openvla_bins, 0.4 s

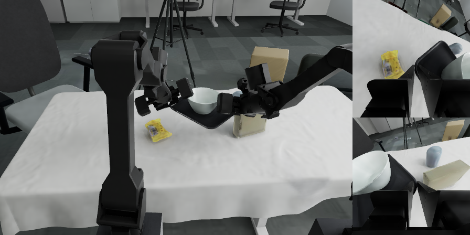R 201 -29 886, -24 7 97, 97 11 23, 7. L -24 -45 906, 22 28 94, 92 -37 -11, 6. Camera 612, 1 -83 -56

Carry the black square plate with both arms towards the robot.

137 137 115 128 128 128 0 137 138 115 129 127 127 0
